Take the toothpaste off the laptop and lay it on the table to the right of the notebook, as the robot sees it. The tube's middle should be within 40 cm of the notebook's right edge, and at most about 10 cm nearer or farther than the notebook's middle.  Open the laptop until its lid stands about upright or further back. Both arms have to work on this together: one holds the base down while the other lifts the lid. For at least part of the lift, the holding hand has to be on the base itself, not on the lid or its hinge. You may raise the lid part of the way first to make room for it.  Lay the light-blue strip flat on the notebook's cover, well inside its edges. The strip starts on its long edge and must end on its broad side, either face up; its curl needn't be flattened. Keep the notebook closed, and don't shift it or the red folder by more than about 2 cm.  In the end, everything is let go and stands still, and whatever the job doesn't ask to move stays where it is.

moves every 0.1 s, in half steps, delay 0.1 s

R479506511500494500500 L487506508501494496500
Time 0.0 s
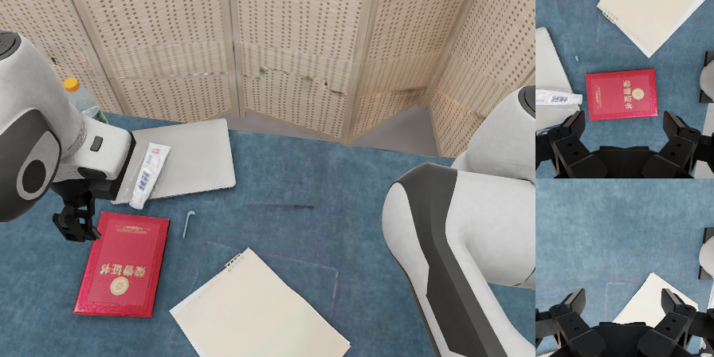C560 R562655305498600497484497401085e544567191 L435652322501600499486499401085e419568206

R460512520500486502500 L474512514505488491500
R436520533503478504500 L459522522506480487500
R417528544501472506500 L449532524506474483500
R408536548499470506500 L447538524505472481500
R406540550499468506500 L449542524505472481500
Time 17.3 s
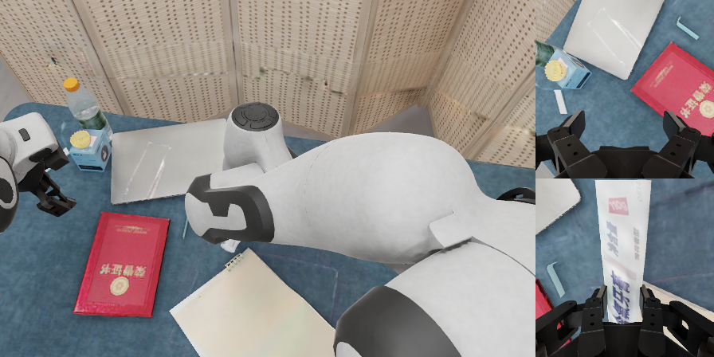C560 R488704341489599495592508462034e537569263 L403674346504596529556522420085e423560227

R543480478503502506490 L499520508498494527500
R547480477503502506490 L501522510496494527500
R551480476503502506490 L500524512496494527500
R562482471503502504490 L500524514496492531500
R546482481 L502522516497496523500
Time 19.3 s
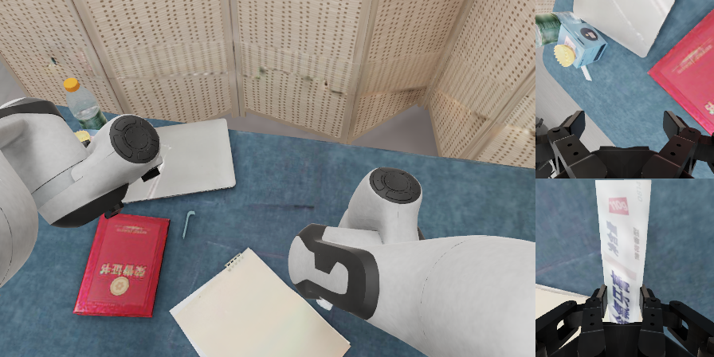C560 R537706311492599493585503447034e546560235 L412682350446581525543552426085e438560243

R551482491507500503490 L534534525516516498500
R557482488506500501490 L541542520516516496500
R561482487506500501490 L545544520518518495500
R574482483506502499490 L551550521520520495500
R560482493 L545544516513516492500
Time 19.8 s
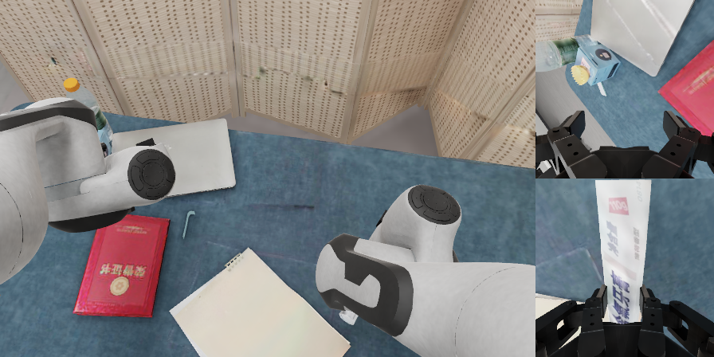C560 R549707304491599492582503443034e547559229 L417685355447574542534564431085e438560247

R565482491506500497490 L549546515511518490500
R571484488 L550546521513520492500
R582484482506498497490 L556548526517522492500
R567484490 L550542523511518492500
R569484490506500497490 L552544527506520489500
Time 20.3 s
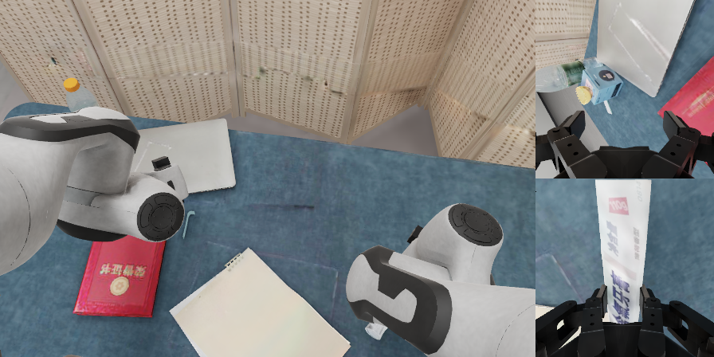C560 R560707298492599492580502440034e548559225 L422690356452569554527571435085e436561252

R573482488 L555544531504524487500
R585484484503500495490 L559546532504528485500
R572484492 L550542527502522486500
R575484489504500497490 L554546527502524486500
R579486487504500497490 L559546528502528486500
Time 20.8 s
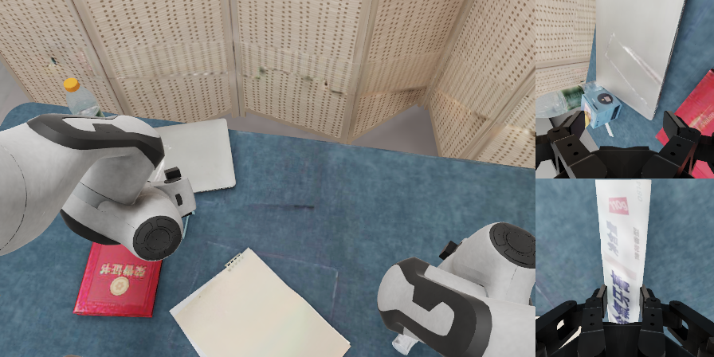C560 R573707290493599492577501436034e548559222 L430696359463567564520573435085e430561259

R588488481504500497490 L563550527504530485500
R590504479503500495490 L571558530506536483500
R586520482 L576564534505540481500
R564520493 L565556529503530481500
R545536504 L551554529500518484500
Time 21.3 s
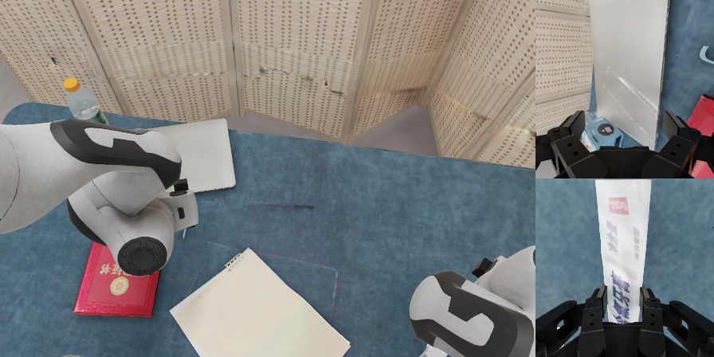C560 R585709284494600494574500433034e550559222 L438702363481565573510575435085e423564268

R532546514 L537548531498510488500
R527552518500494498490 L527542531499506490500
R525552519 L522540527497506492500
R523540521 L519534521497506494500
R523532523 L519534521497506496500
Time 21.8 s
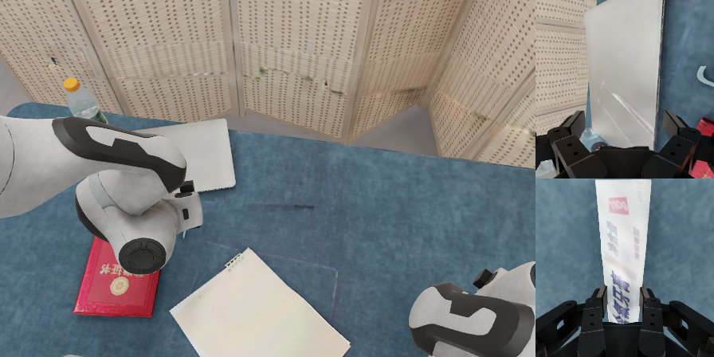C560 R587716282495600494574500433034e555559230 L441707366486566574511575435085e417567277

R524522527 L517532522497506496500
R525518531 L517534522497506496500
R523516533 L517534522497508496500
R523516533 L519536521498508498500
R523518533 L519536521498508498500
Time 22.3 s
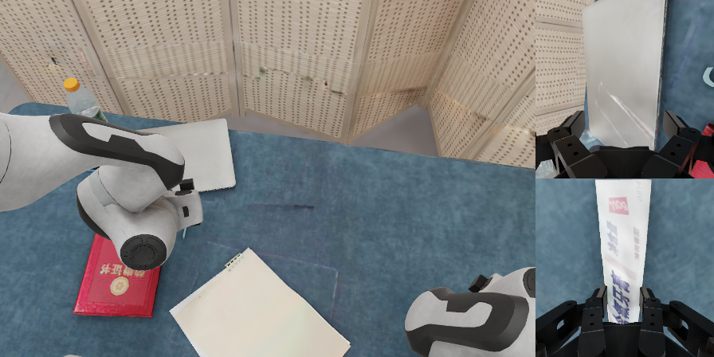C560 R587720280495600494575500433034e558560236 L441710368486566574511575435085e414570280

R525516533 L521532519498506498500
R525512533 L521528517497506496500
R525510533 L520524513497506496500
R525506533 L520520511498508498500
R523506533 L520518509498508498500
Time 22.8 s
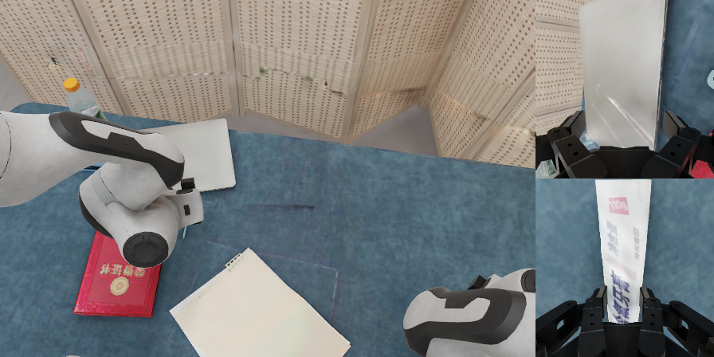C560 R587721281495600494575500433034e559561238 L441712370486566574512575435085e412572283

R523506531 L520518509498508498500
R523506531 L520518509498508498500
R523506531 L520518509498508498500
R523506531 L520518509498506498500
R523506531 L520518509497506496500
R522506529 L519518507497506496500
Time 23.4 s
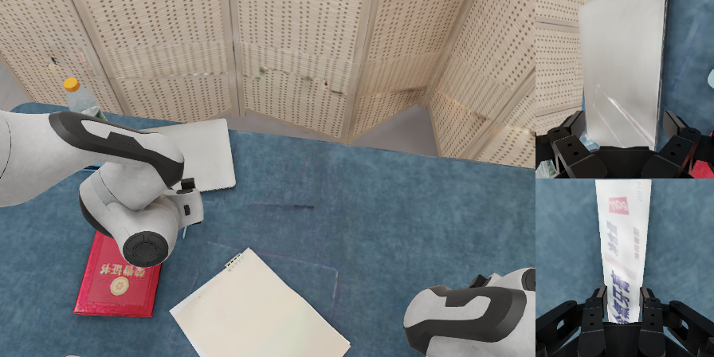C560 R588721281495600494575500434034e559561239 L441712370486566574511575435085e412572283

R517506522 L519518507497506496500
R510506513 L519518507497506496500
R503504504 L519518507497506496500
L519518507497506496500
L517516508497506496500
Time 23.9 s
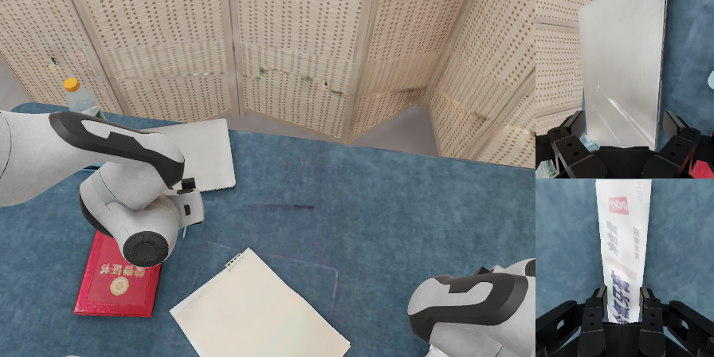C560 R590721285495600494576500435034e560562242 L441712370487566574511575435085e411572284

L513514506
L507508503
L502504502
hold
hold
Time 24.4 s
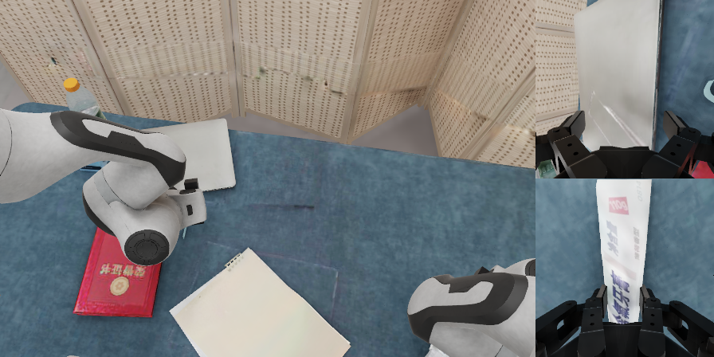C560 R590722285495600494576500435034e560562242 L443715371489567573511574434085e410574286

hold
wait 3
R500502498498500500536 L502502502
R500502498498500500536 L501508504
R500486500498500500536 L501512506
R502468502500500500528 L501516508
